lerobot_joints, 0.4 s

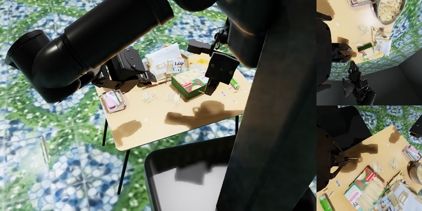R joints -41 -32 86 -103 -88 57 -31, 231 -12 91, -4 28 -96, 81 -55 -20, 1. L joints 4 64 -33 -101 87 39 -24, 293 193 159, 17 -82 -54, -26 -57 78, 16. Camera -457 447 835, 66 -25 -71, -36 -93 0
{"right_j1.pos": -41.0, "right_j2.pos": -31.7, "right_j3.pos": 86.4, "right_j4.pos": -103.4, "right_j5.pos": -87.9, "right_j6.pos": 57.4, "right_j7.pos": -31.2, "right_grip.pos": 1, "left_j1.pos": 4.5, "left_j2.pos": 64.4, "left_j3.pos": -32.7, "left_j4.pos": -101.2, "left_j5.pos": 87.1, "left_j6.pos": 39.2, "left_j7.pos": -23.9, "left_grip.pos": 16}

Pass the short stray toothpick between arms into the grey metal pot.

{"right_j1.pos": -34.7, "right_j2.pos": -37.5, "right_j3.pos": 81.1, "right_j4.pos": -105.9, "right_j5.pos": -91.6, "right_j6.pos": 46.4, "right_j7.pos": -29.9, "right_grip.pos": 1, "left_j1.pos": 4.5, "left_j2.pos": 64.4, "left_j3.pos": -32.7, "left_j4.pos": -101.2, "left_j5.pos": 87.1, "left_j6.pos": 39.2, "left_j7.pos": -23.9, "left_grip.pos": 16}
